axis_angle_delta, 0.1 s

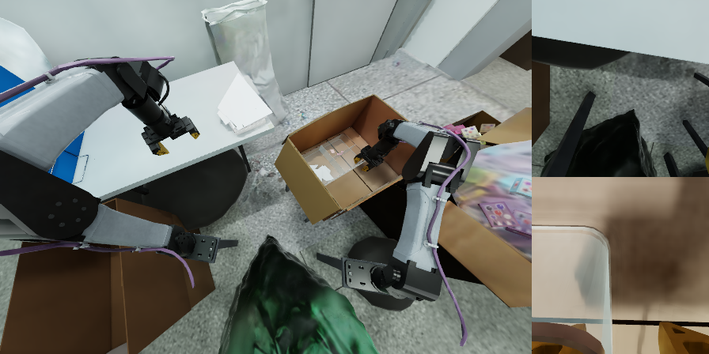R 470 -373 -138, -12 15 -98, -77 -64 0, 34. L 317 370 156, 9 9 -99, 67 -74 -1, 92. Camera 57 11 559, 38 11 -92, 14 -99 -6

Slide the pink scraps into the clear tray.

right position: -0.1 -0.1 3.9; rotation: -0.60 0.29 -0.74 0.7; gripper: 3.5
left position: 0.0 0.0 0.0; rotation: -0.16 0.92 0.36 0.1; gripper: 9.3
